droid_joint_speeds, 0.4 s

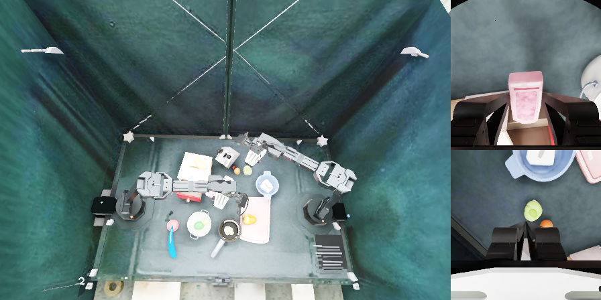R joints -36 7 1 0 83 1, 217 -144 151, 0 -1 -100, -82 57 0, 0. L joints 5 29 -18 6 97 24, 56 40 83, 8 31 -95, -94 33 3, 37. Camera -239 21 1207, 43 -1 -90, 3 -100 3

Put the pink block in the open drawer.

[0.00, 0.00, 0.00, 0.00, 0.00, 0.00, 1.00, 0.03, -0.22, -0.07, -0.07, 0.14, 0.73, 0.66]
